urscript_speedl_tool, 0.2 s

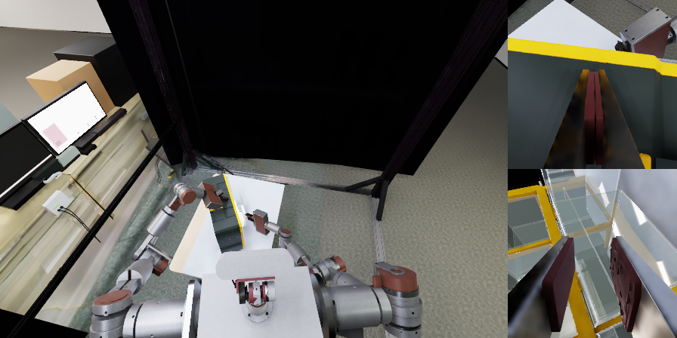R -77 1291 757, -77 31 56, 12 93 -36, 21. L -192 1057 732, 61 73 30, 44 0 -90, 0. Camera 1387, -2 74 67, 100 3 0

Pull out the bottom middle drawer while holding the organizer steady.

speedl(in_tool([0.019, 0.000, -0.011, 0.04, -0.01, -0.04]), a=5) # right
rq_move(197) # right
speedl(in_tool([0.000, 0.000, 0.000, 0.00, 0.00, 0.00]), a=5) # left
rq_move(255) # left
